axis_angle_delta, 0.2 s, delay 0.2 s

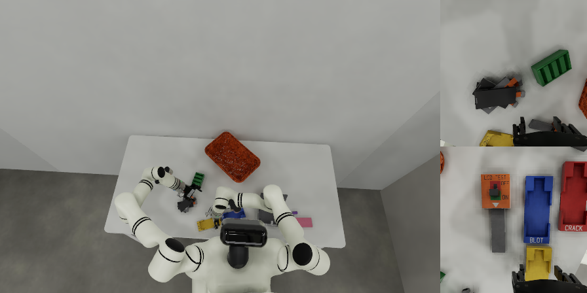R 227 99 35, -4 13 -99, -96 -27 0, 58. L 347 194 96, 0 -46 -89, 71 -62 33, 54. Camera -90 48 1405, 48 1 -87, 0 -100 -1

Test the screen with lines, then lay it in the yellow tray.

right position: 1.5 -1.7 6.5; rotation: 0.14 -0.11 0.98 10.1; gripper: 5.8
left position: -1.0 2.6 -0.8; rotation: 0.19 0.31 0.93 39.1; gripper: 5.4
